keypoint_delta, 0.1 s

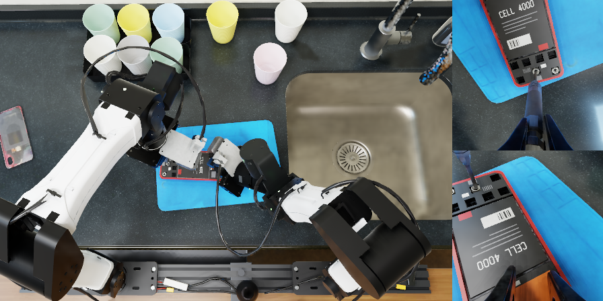R -38 862 203, -71 60 37, 46 0 89, 25. L -150 766 210, -2 100 -3, -42 -3 -91, 14. Camera 887, -1 96 26, 100 1 0

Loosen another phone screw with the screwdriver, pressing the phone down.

R503506497501506492505507500 L501509503504499505493500480
